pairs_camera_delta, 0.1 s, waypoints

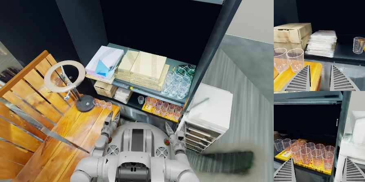R 276 236 1179, 7 -56 82, 100 3 -6, 118. L -178 185 1356, 20 -54 82, 98 16 -13, 50. Camera 1279, -1 -57 -82

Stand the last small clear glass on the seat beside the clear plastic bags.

R: grip=-1 | L: position x=+60 y=+5 z=-9 rotation rx=-0.3 ry=+6.8 rz=+9.8 grip=+4
